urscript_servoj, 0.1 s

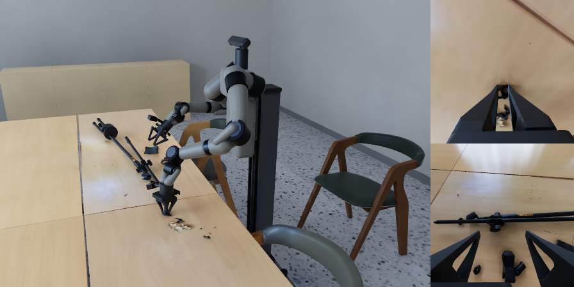R joints 43 53 35 -149 60 49 10, 412 -278 155, 73 11 -68, 14 -99 -1, 87. L joints -24 45 -51 -100 -4 60 -39, 451 222 13, 7 0 -100, -87 -49 -6, 18. Torso joints 690. Base. Camera 703 1617 832, -30 -89 -34, -95 32 0
servoj([0.7454, 0.9216, 0.6028, -2.6081, 1.0420, 0.8629, 0.1757]) # right
rq_move(9) # right
servoj([-0.4202, 0.7814, -0.8832, -1.7373, -0.0706, 1.0550, -0.6724]) # left
rq_move(203) # left
set_torso([0.690])
set_base([0.000, 0.000, 0.0000])

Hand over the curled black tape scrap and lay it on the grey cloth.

servoj([0.7494, 0.9216, 0.6366, -2.6034, 1.1042, 0.8855, 0.1131]) # right
rq_move(24) # right
servoj([-0.4186, 0.8249, -0.8816, -1.8086, -0.0361, 1.0630, -0.6735]) # left
rq_move(212) # left
